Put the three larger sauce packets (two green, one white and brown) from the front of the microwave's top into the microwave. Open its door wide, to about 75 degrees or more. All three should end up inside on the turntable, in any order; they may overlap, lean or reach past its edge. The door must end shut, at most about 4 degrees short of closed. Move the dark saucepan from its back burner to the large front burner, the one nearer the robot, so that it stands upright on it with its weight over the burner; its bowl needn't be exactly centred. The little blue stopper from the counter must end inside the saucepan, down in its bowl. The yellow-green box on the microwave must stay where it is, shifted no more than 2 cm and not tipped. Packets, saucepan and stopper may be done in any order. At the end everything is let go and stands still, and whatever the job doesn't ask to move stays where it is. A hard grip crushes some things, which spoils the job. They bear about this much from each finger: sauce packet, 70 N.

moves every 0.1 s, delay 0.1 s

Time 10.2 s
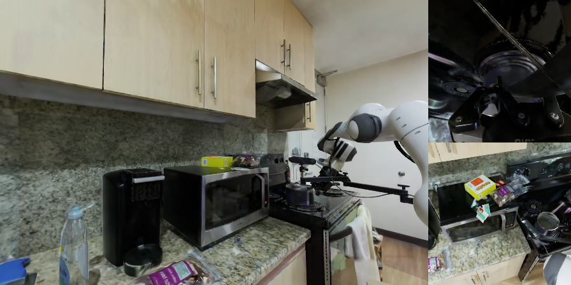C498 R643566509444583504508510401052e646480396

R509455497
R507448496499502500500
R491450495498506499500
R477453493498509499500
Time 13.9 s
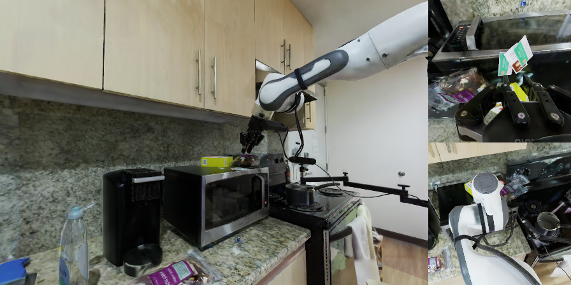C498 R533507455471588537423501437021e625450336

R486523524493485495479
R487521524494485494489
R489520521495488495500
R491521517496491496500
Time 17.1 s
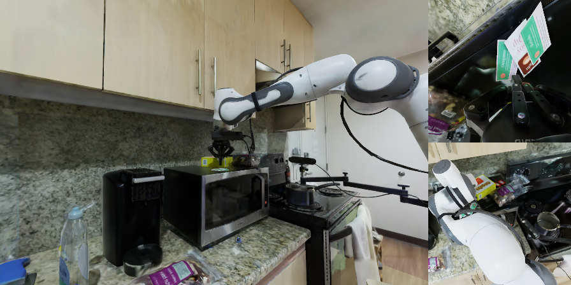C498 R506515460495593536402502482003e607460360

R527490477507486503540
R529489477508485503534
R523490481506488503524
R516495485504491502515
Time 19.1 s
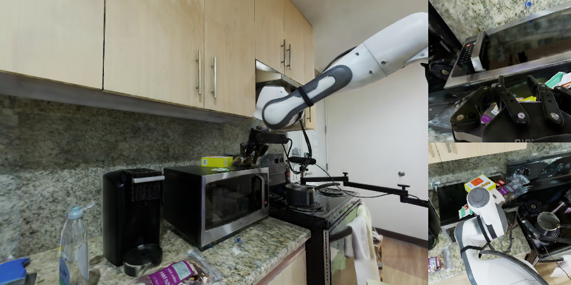C498 R544520454482587546407501463046e630449334

R542527508
R529534511500498500500
R520540514501497500500
R508539518501497501500
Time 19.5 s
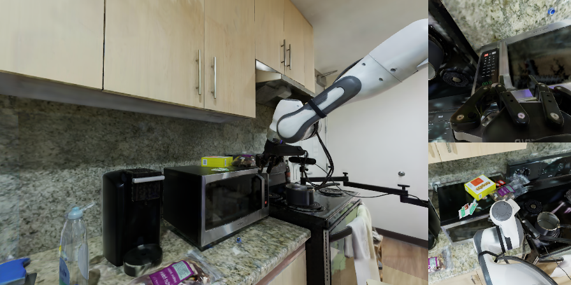C498 R558536460481587546408501460046e631449336

R502533521
R496520519
R493513517
R497505509
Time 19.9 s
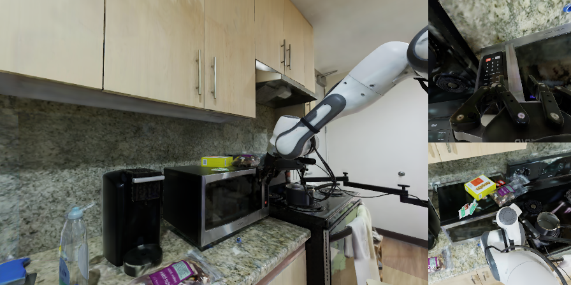C498 R557545467480587546409500459046e627450343

R500502503
R501499499
R501499498
R501500499
R501499499
R501499499
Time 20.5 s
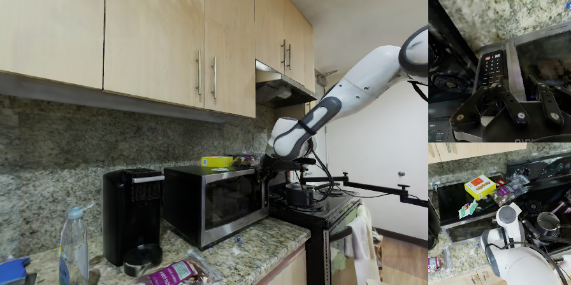C498 R556545468480586546409500459046e626450345

R501500499499499500460
R501502499499499500460
R500501500500500500460
R500500501500500500467
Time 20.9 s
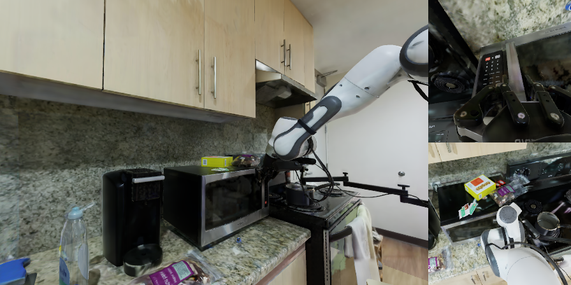C498 R557545467480587545409500459026e627450344

R504500495500501500474
R508499488500502500474
R514500478500504500474
R516500473501505500490
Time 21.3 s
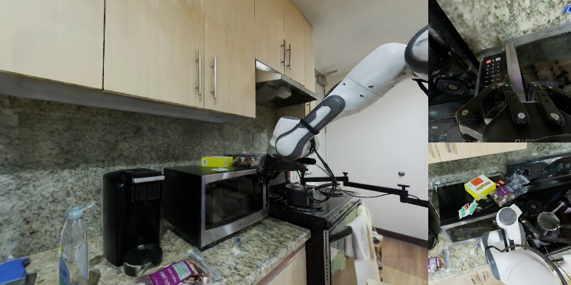C498 R559545463481587546407500462026e629450339

R518500466501506499490
R519499461500506499490
R519499453500507499490
R518499448500509500490
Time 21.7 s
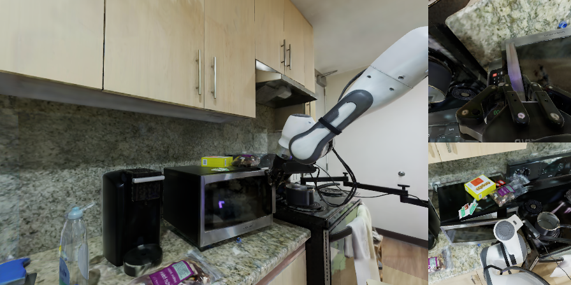C498 R568546444487587548403500474026e635451320

R515499444501509500490
R512499443501509499490
R507499443500509500490
R504499443500509500490e530526451
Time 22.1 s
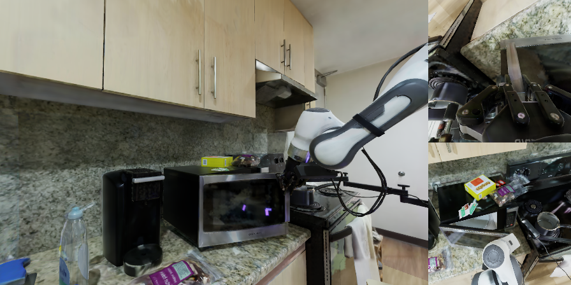C498 R572546423494587550401500486025e643457301

R499499444500510500490e530527459
R496498445500512500490
R492498447500514499490
R490498447500516499490
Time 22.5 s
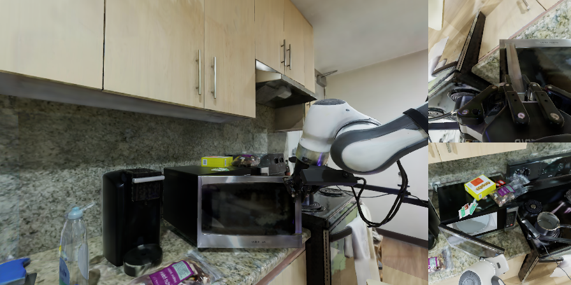C498 R571546397504587550400500508024e653468285

R486498448500517499490
R483497449499517499490
R479497451499517499490
R476497451499517499490
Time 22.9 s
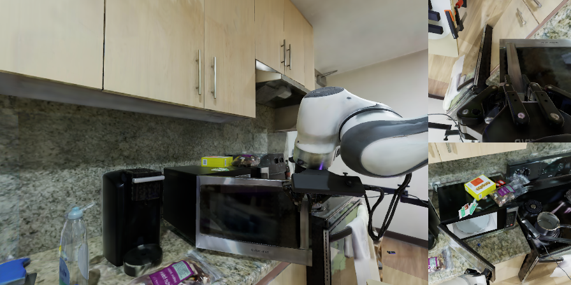C498 R563547376516587547406500533024e652471281

R473497454500517499490
R471497456500516499490
R471497461499515499490
R471497465499514499490
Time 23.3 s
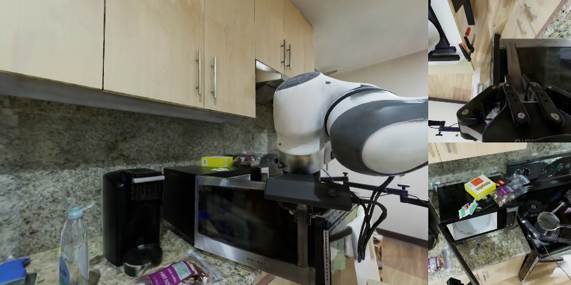C498 R552547358527586542416500554024e642469281

R474497472499512499490
R476497476499510500490
R482497483499507500490
R485497486499506500490
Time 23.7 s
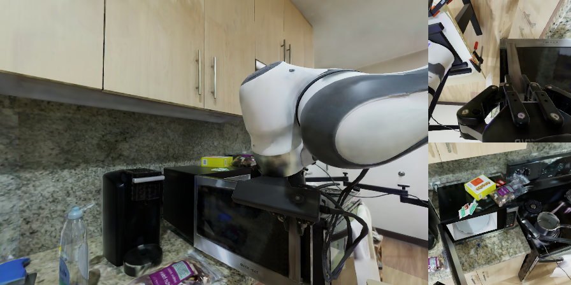C498 R544547349533587538424500565024e633467283

R492496492500503500522
R497495497500501500522
R500495499500499500522
R499497498499499500514
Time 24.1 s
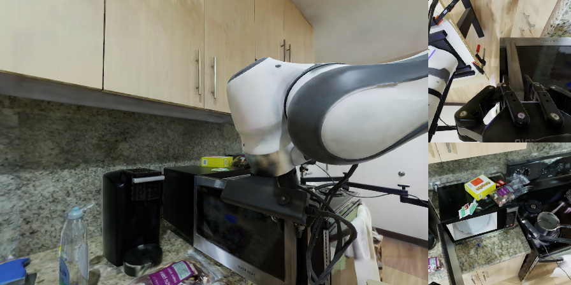C498 R542546348534586538426500567041e631466283

R500499498499499500505
hold
hold
hold
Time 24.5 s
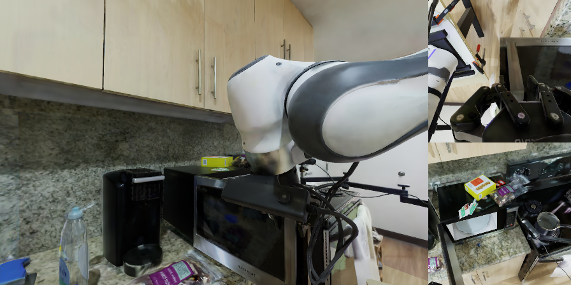C498 R542545348533586538425500566046e631466283

hold
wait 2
R495488495
R490476490
R487457491500498499500
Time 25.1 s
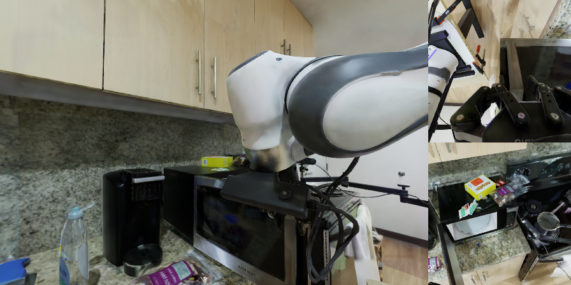C498 R540538345533587538424500565046e631466284

R489450497501497499500
R490448509501494499500
R491452515501492499500
R489467530501489498530
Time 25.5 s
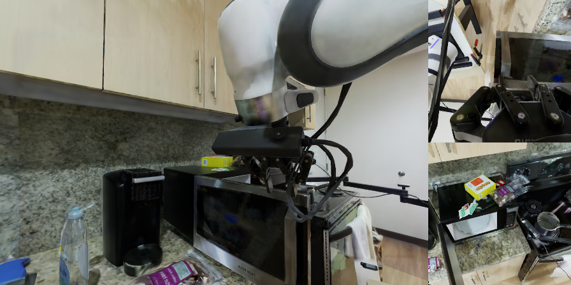C498 R535518349529586542418500557048e629463288

R486479540501487498530
R483492553503485499527
R482496556503484499518
R483498557503483499509
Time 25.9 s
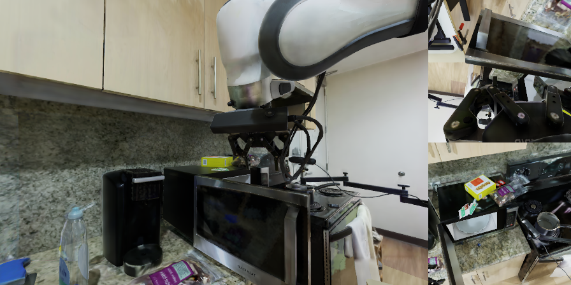C498 R529514368522584549408501540076e627460293

R481498558503483499500
R481496559503483500500
R481498559503483500500
R481497559503483500500
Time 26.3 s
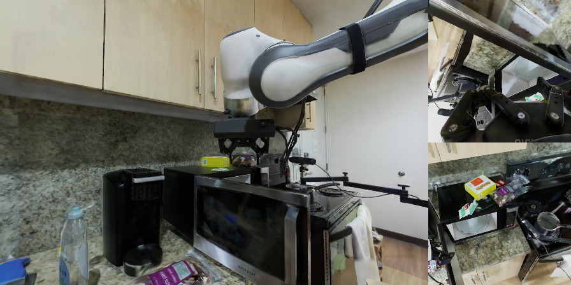C498 R521512392509582557401500515076e623456303

R481497558503483500500
R480497557503483500500
R481496558503483500500
R480496558503483501500
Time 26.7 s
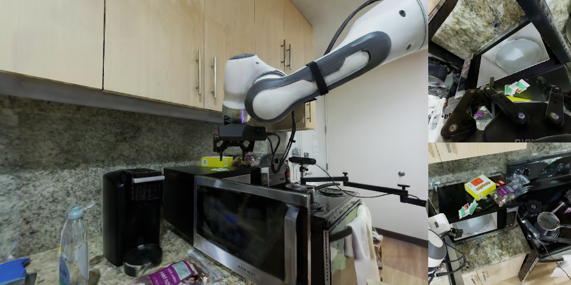C498 R511511420492579560401501486076e620452320

R480495558503483501500
R482496551502485501500
R484496544502487501500
R488496532502490500500
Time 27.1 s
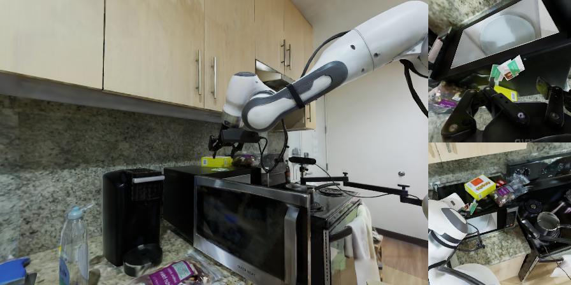C498 R505510439479578560406500467076e618451334

R491497523502493500500
R495498510501497500500
R498498503
hold
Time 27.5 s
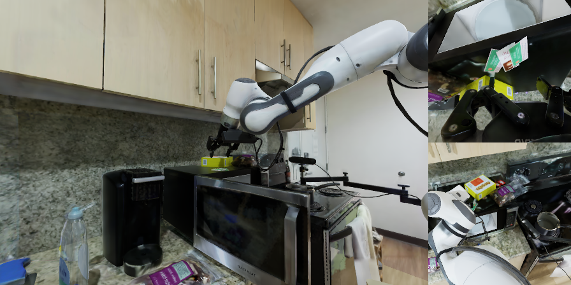C498 R503510445476577559408500461076e617451342

hold
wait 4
R498505502501496500495
R497511504502492500495
R496519506503488500500
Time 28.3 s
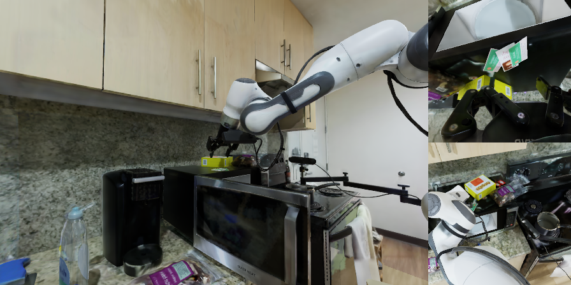C498 R502512446472575559411502454071e618451343

R496521507504486500500
R495519506504488500500
R496517506504490501500
R497516503502493501500
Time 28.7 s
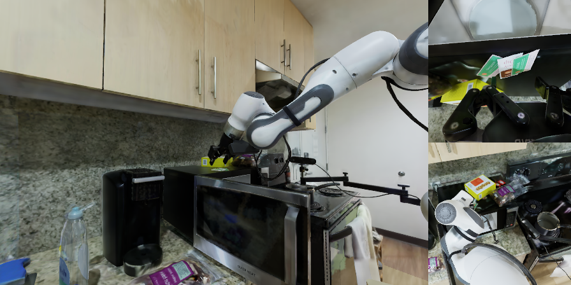C498 R500519448463573558419505442071e618452345

R499517502501496501500
R499512501
R498507501
R500502500500500499489
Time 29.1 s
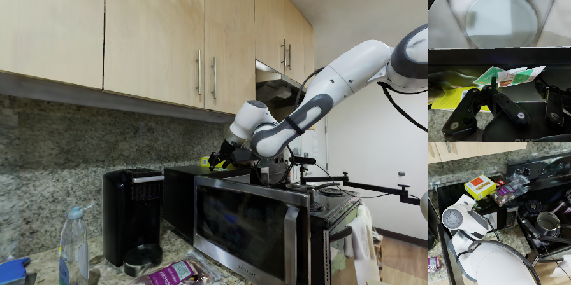C498 R500524448460571558421505439070e618452348

R501501498500500499489
R501501498500500498479
R503501498501500498488
R502501498501500498478
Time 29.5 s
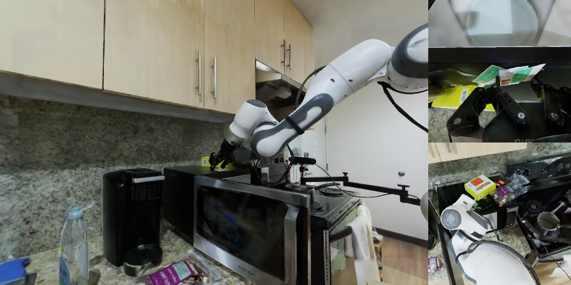C498 R500523448461571558421507439048e618452348

R502502499501500498488
R501502500500500499477
R501502500499500499484
R501492500498500502485
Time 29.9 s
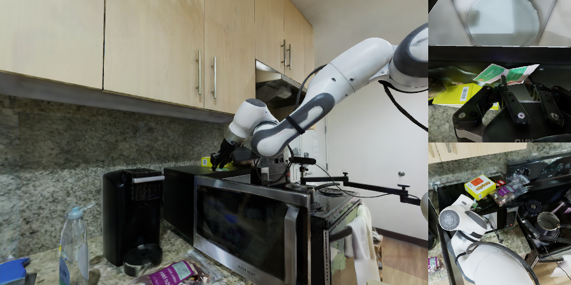C498 R500523448462571559421509439039e618452346

R501481500496500504486
R501475500497499505486
R500478499497499504490
R500491499
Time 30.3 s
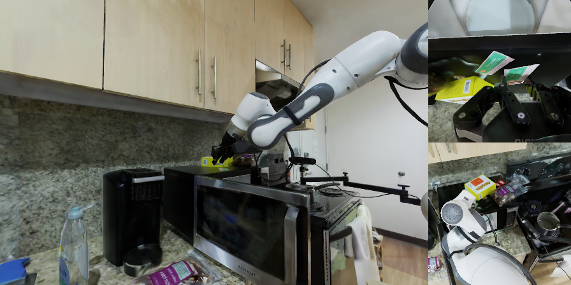C498 R501515448458572555421501439038e618451343

R500497500
hold
hold
hold
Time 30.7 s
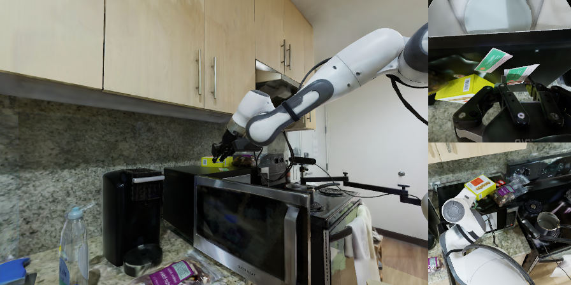C498 R501514448457572555421500439038e619451340

hold
R512499500501505501490
R525500498502510501490
R542501495504515501490
R548502493505518502490
R555503494506521502490
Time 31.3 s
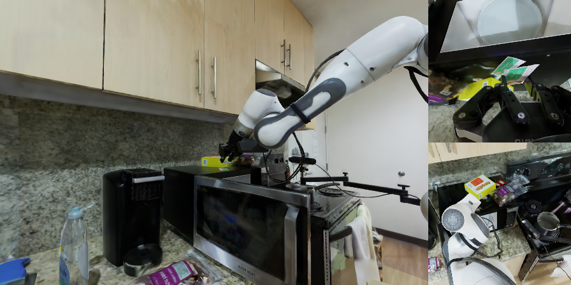C498 R516514447468569565410500456038e619451327

R556503493505521502490
R555513492505520501490
R553522491504519501490
R535544490502511500490
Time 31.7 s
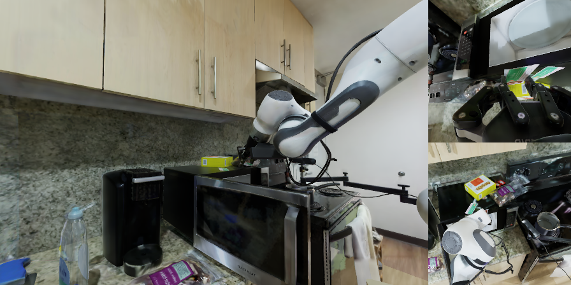C498 R541522443490563577401500487038e615456308

R518555491501504500490
R499564494498497500490
R491562497498494499490
R476557502497492500490
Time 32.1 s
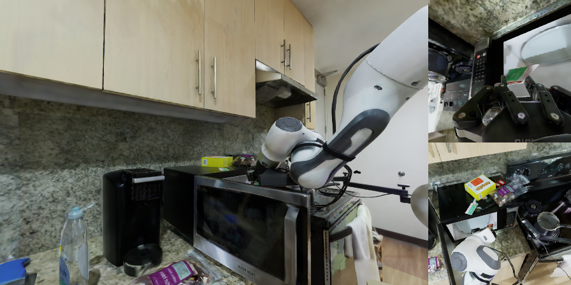C498 R542545440489565575401501484038e605460307

R469555508498492500490
R456544517498491501490
R449536523499492500490
R444525527500492500490
